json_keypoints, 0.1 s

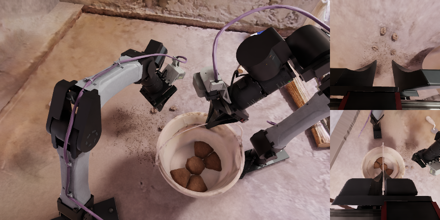R 27 -74 322, 10 74 -67, 99 -9 4, 2. L 285 -24 109, 11 -39 -92, -96 -29 1, 48. Camera -210 120 771, 56 -20 -81, -34 -94 0
{"right": {"points": [15.3, -162.2, 402.7, 15.7, -72.8, 321.9, 37.9, -74.8, 322.8]}, "left": {"points": [271.8, 22.4, 219.1, 252.2, -33.9, 109.5, 317.6, -14.4, 109.0]}}

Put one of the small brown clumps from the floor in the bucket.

{"right": {"points": [14.3, -160.1, 402.1, 13.4, -70.9, 321.2, 33.3, -72.4, 321.7]}, "left": {"points": [271.5, 22.4, 219.0, 252.2, -33.8, 109.3, 317.4, -14.3, 108.9]}}
